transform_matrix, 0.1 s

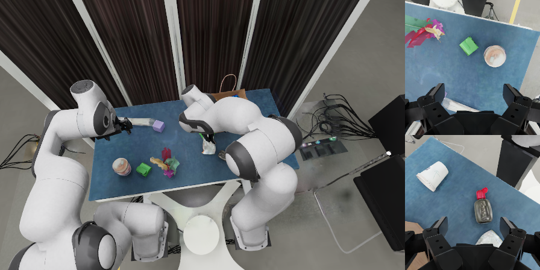R 391 -145 180, -30 -44 -85, -68 72 -13, 76. L 354 319 350, 0 0 -100, -24 97 0, 84. Camera -133 -22 1202, 47 -3 -88, -9 -100 -2
right matrix: -0.663 -0.685 -0.302 0.391 -0.543 0.718 -0.436 -0.145 0.515 -0.125 -0.848 0.180; gripper: 0.076
left matrix: -0.970 -0.242 -0.001 0.354 -0.242 0.970 0.002 0.319 0.000 0.002 -1.000 0.350; gripper: 0.084

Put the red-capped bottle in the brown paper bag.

right matrix: -0.567 -0.743 -0.356 0.389 -0.581 0.666 -0.467 -0.137 0.584 -0.058 -0.810 0.150
left matrix: -0.970 -0.242 -0.001 0.354 -0.242 0.970 0.002 0.320 0.001 0.002 -1.000 0.350
